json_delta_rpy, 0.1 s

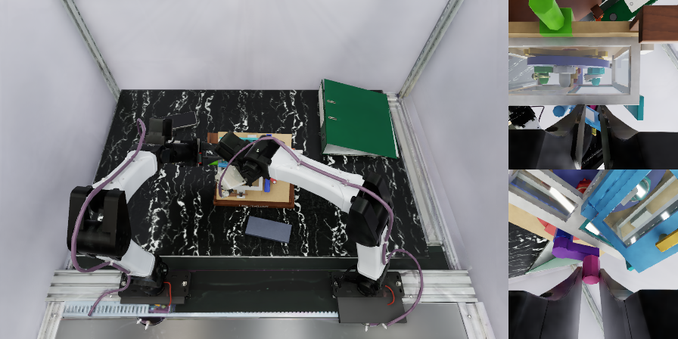R 320 -12 208, 57 -2 -82, 68 58 45, 18. L 345 125 181, 37 -73 -58, 82 -3 57, 16. Camera -178 10 968, 51 1 -86, 0 -100 -1

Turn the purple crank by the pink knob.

{"right": {"position": {"x": 0.0, "y": -0.7, "z": 0.0}, "rotation": {"roll": 0.9, "pitch": 0.0, "yaw": -1.1}, "grip": 0.03}}
